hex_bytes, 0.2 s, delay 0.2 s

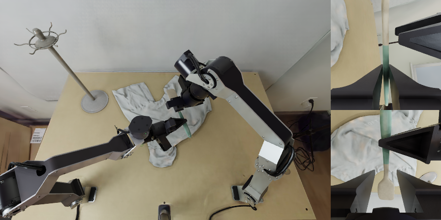R 64 477 258, -25 96 14, -90 -18 -40, 41. L 77 512 215, 90 19 40, 26 -96 -14, 8. Camera 702, 1 89 46, 100 -1 0

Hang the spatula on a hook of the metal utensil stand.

7DE7567C681C7C286D84684F80173F7C28647ABFFF
